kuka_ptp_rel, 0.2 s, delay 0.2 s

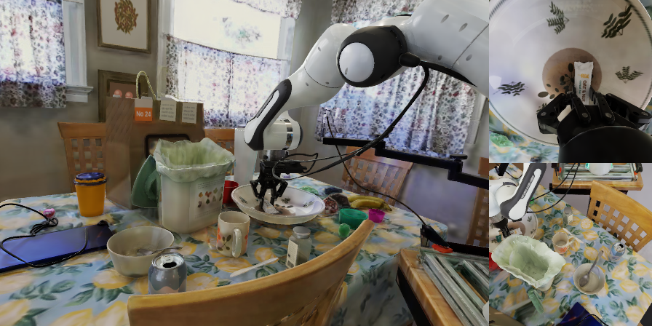R joints -27 59 -26 -82 30 134 2, 477 -526 34, 0 0 -100, 91 42 0, 35. Camera 414 460 408, 15 -96 -22, -98 -18 8

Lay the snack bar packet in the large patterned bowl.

PTP_REL {A1 0.05, A2 -0.16, A3 -0.05, A4 -0.12, A5 -0.02, A6 -0.03, A7 -0.01}
GRIP(72.2)
